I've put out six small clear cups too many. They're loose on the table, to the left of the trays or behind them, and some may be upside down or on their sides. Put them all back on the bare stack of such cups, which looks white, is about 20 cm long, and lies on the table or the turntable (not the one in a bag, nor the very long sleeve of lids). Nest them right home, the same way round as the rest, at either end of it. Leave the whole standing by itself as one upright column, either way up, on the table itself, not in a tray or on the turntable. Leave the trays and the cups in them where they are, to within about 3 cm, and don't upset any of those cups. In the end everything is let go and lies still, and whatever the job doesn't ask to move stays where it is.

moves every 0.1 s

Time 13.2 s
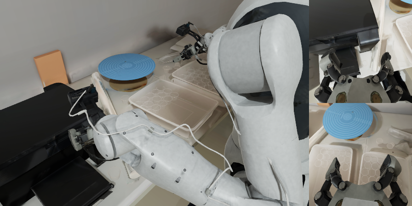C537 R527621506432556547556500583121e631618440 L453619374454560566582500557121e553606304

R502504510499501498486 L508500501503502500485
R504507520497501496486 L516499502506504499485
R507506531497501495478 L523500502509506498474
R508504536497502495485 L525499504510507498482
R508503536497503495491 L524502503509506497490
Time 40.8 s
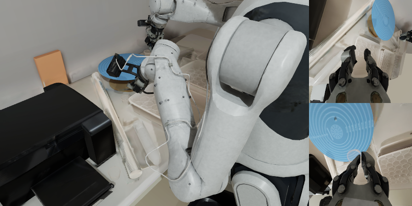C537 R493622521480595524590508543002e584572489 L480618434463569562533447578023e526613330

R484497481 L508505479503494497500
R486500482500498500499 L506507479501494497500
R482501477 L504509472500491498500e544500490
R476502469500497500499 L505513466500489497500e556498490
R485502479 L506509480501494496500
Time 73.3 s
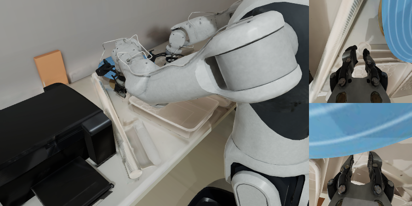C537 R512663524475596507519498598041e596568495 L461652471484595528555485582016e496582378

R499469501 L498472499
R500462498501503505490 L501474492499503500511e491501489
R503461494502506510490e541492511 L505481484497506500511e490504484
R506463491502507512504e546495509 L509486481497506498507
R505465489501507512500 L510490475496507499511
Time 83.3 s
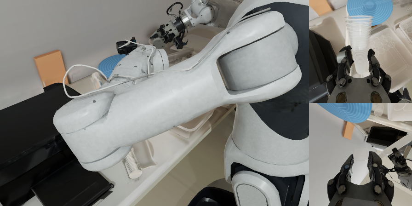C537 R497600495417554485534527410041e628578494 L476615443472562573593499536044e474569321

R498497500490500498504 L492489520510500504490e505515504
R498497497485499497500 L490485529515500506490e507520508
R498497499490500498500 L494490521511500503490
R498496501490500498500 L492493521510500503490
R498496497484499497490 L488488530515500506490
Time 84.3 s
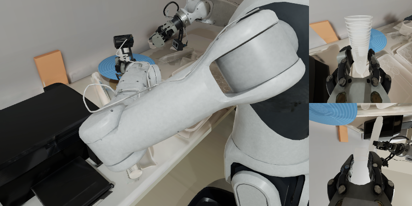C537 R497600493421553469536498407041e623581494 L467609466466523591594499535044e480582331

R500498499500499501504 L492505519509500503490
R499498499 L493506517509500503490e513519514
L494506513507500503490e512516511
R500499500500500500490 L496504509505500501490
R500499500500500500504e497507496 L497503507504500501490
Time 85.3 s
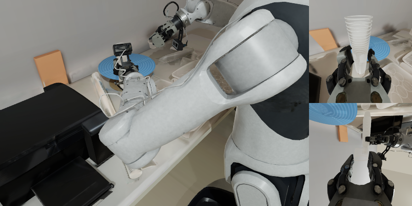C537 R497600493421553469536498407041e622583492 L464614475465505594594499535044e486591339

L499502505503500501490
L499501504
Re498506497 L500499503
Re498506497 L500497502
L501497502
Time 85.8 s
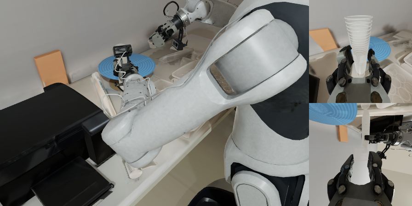C537 R497600493421553469536498407041e621584492 L463615475465503594594499535044e487592340

L500497502
L500497502
L501497502
L501496502
L501496502
L500496501
L500496501
L500497501
L500497501
L500497501
L500497501
L500497501
L500497501
L500497501
L500498501
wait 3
L501501501
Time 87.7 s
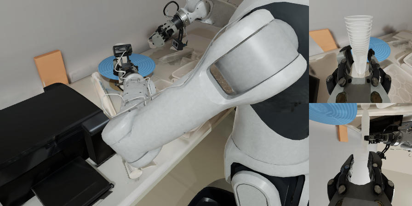C537 R497600493421553468536498407041e621584492 L463614476465503594594499535044e487592341

L501504501
L500507501
L500507500
L501506500
L501507500
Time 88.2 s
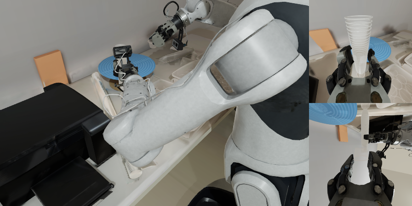C537 R497600493421553468536498407041e621584492 L463616476465502594594499535044e488593341

L501508500
L501509499
R500500500500500500490 L502508499
R500500500500500500504 L502508499
L501507500
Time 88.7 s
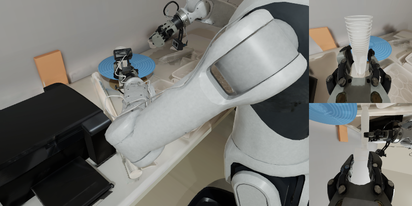C537 R497600493421553468536498407041e621584492 L463619476465502594594499535044e489593342

L501508500
L501508500
L501508499
L501508499
L501507500
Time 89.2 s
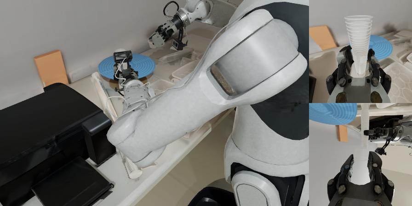C537 R497600493421553468536498407041e621584492 L463621476465502594594499535044e489594343

L502508500
L502508500
L501508499
L501507499
L501508500
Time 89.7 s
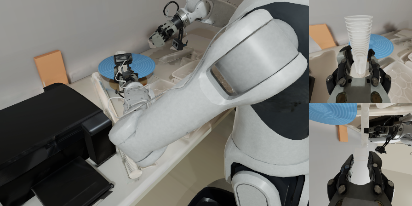C537 R497600493421553468536498407041e621584492 L463624476465502594594499535044e490595343

L502508500
L501508499
L501508499
L501507500
R500500500500500500490 L502507500
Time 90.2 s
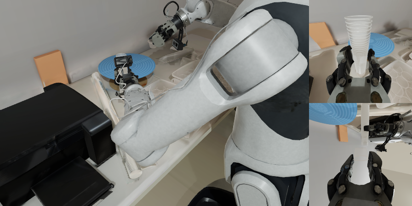C537 R497600493421553468536498407041e621584492 L463626476465502594594499535044e491596344

L502508500
R500500500500500500504 L502508499
L501508499
L501508500
L501509499
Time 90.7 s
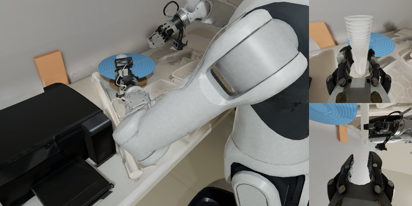C537 R497600493421553468536498407041e621584492 L463627477465501594594499535044e492596345

L500500500500500500490
hold
hold
L499502499
L499502499
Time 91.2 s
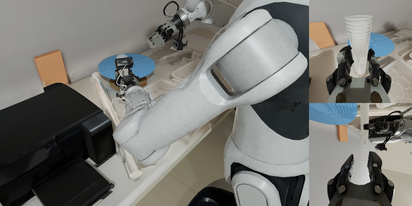C537 R497600493421553468536498407041e621584492 L463627477465501594594499535044e492596345

L499501499500500500514
L499502499500500500505
L499502499500500500526
L499502499499500500521
L500501499500500500514
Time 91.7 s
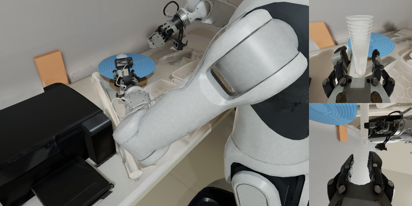C537 R497600493421553468536498407041e621584492 L463627477465501594594499535071e492596345

hold
Re498506497 L502502493
Re497507496 L504503488
L507503477
L512503469
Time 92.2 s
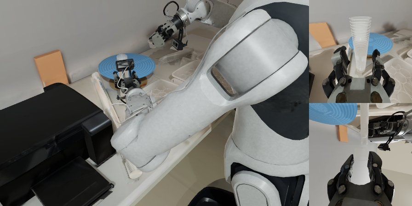C537 R497600493421553468536498407041e620586491 L465627470465500594594499535072e491596339

L509504476
R487499494 L510499477
R474497487 L511492472
R476496486 L510495475
R476495487 L510490478
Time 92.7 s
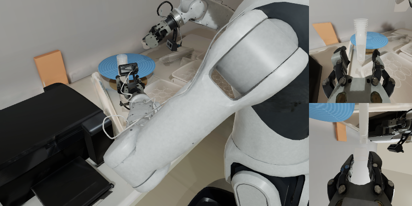C537 R488599489421553468536498407041e612587490 L470624458465500594594499535072e490594326

R472496486 L510484477
R478496486e477505493 L507487483e501496479
R478497488e477505492 L507484484e502495480
R473497488 L507479480
R481497490 L504485486
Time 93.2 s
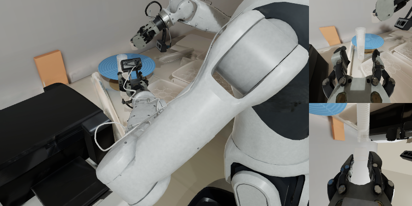C537 R476597482421553468536498407041e600589487 L473614449465500594594499535072e489590316

R484500491 L502496496
R482502492 L500502499
R485501490 L500502499
R488502494 L500502499
R488503496 L500502499
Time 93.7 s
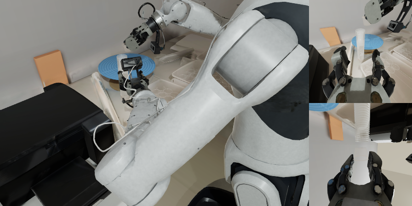C537 R469598479421553468536498407041e594589485 L474614449465500594594499535072e489590315

R488503494 L500503499
R493501496 L499503499
R494501497 L499502499
R494502498
R494502497
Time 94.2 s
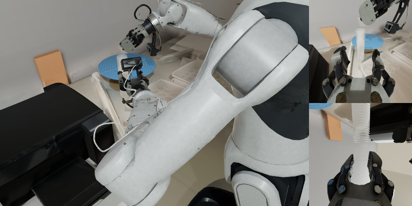C537 R466599477421553468536498407041e591588483 L474614449465500594594499535072e489590315

R495502498
R495502498
R495502498
R495501497
R497500498
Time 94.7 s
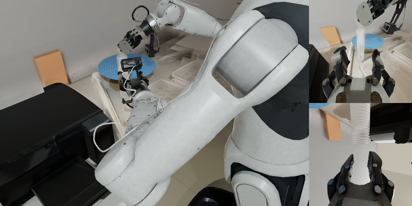C537 R463600475421553468536498407041e589588482 L473614449465500594594499535072e489590315

hold
hold
hold
R499504501
R500507501
R501509500
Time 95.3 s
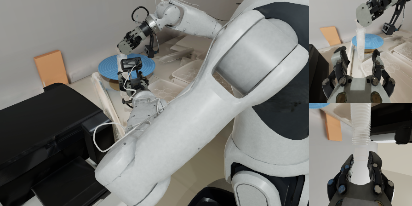C537 R463601475421552469536498407041e589589482 L473614449465500594594499535072e489590315

R501510499
R501509500
R501508500
R501506500
R501505500
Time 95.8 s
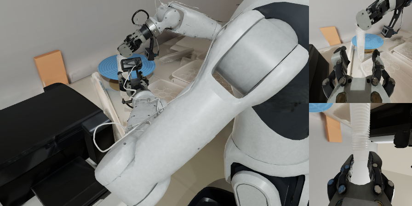C537 R463604475421552468536498407041e589589482 L473614449465500594594499535072e489590315

R501503501500500500520
R501502501500500500519
R502502501500500500513
R502502501
R506498502
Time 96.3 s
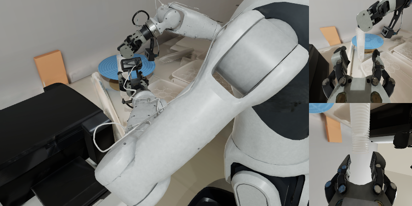C537 R463604475421552468536498407059e590590482 L473614449465500594594499535072e489590315

R509495504
R519488509
R528483512
R530481513
R528483512
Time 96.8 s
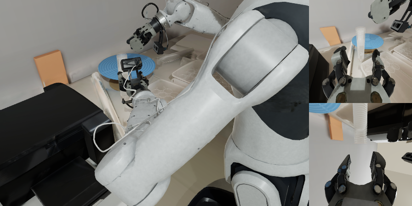C537 R475597479421552468536498407059e598589486 L473614449465500594594499535072e489590315

R516491507
R505497503
hold
hold
hold
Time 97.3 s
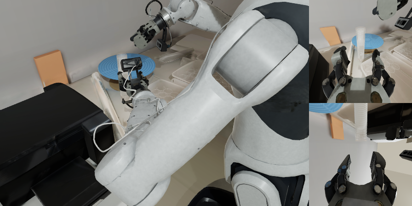C537 R477596481421552469536499407059e601589487 L473614449465500594594499535072e489590315

hold
hold
hold
hold
hold
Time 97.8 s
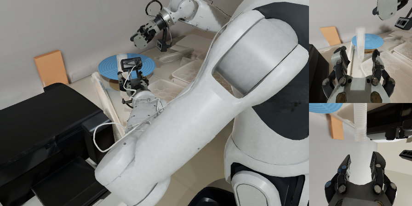C537 R477596480421552468536498407059e601589487 L473614449465500594594499535072e489590315

hold
hold
hold
hold
hold
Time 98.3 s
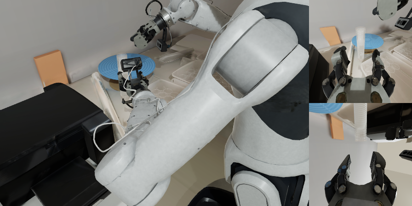C537 R477596480421552468536498407059e601589487 L473614449465500594594499535072e489590315

done
